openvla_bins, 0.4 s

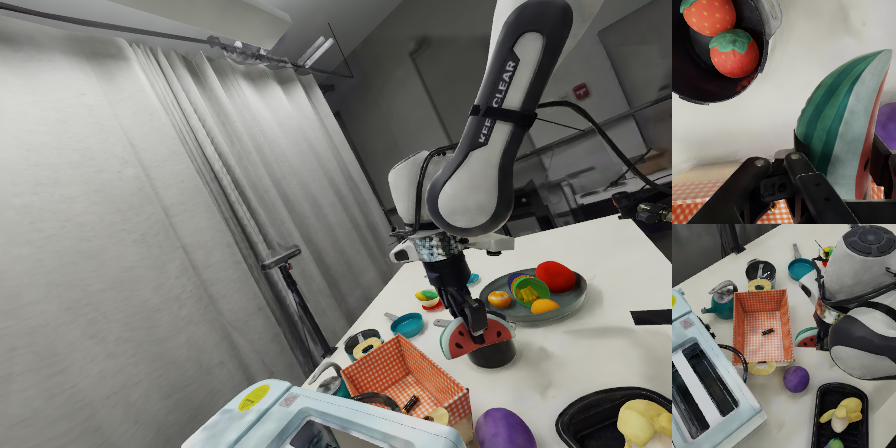R 254 205 504, 39 91 12, 8 10 -99, 44. Camera 469, -44 -90 -6

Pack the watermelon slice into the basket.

84 137 143 129 120 129 12
